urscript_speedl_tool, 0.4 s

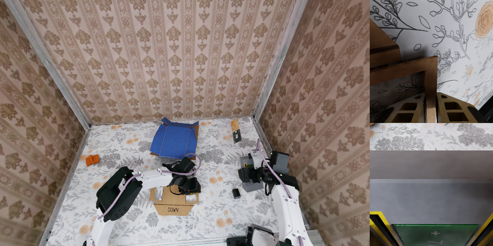R 295 739 379, -16 77 61, 97 1 24, 82. L 50 882 336, 57 82 -8, 82 -57 -3, 10. Camera 896, -1 74 67, 100 1 0

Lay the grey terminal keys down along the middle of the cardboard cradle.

speedl(in_tool([0.000, 0.000, 0.000, 0.00, 0.00, 0.00]), a=5) # right
rq_move(145) # right
speedl(in_tool([0.000, -0.001, -0.004, -0.05, -0.01, 0.01]), a=5) # left
rq_move(238) # left
